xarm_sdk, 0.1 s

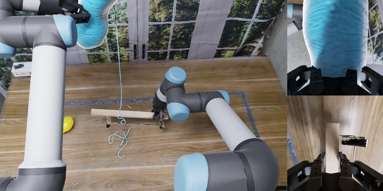R 623 -46 102, 0 26 -97, -100 0 0, 27. L 674 139 653, 22 -88 -41, 97 20 9, 40. Camera 42 46 1131, 55 -4 -83, -7 -100 0
right.set_servo_cartesian([623.2, -45.5, 102.2, 179.8, 15.0, -89.8])
right.set_gripper_position(270)
left.set_servo_cartesian([674.1, 139.1, 653.0, 168.0, 65.1, 91.0])
left.set_gripper_position(396)

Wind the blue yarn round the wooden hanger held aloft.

right.set_servo_cartesian([609.8, -42.1, 102.4, 179.8, 15.1, -89.7])
right.set_gripper_position(0)
left.set_servo_cartesian([683.7, 142.2, 648.0, 167.5, 65.2, 90.5])
left.set_gripper_position(1)
